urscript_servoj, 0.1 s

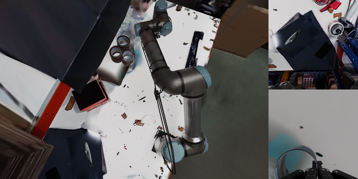R joints -143 -142 -50 -77 90 -95, 380 -917 85, 0 0 -100, -67 74 0, 5. L joints 71 -126 111 -103 -81 -16, 379 235 428, 47 0 -88, 1 100 1, 87. Camera 259 -230 1079, 9 -22 -97, -92 -39 0
servoj([-2.5010, -2.4812, -0.8808, -1.3513, 1.5679, -1.6610]) # right
rq_move(241) # right
servoj([1.2458, -2.1907, 1.9427, -1.7920, -1.4173, -0.2757]) # left
rq_move(1) # left

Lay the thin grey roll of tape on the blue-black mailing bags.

servoj([-2.4448, -2.2880, -1.1398, -1.2856, 1.5679, -1.6557]) # right
rq_move(255) # right
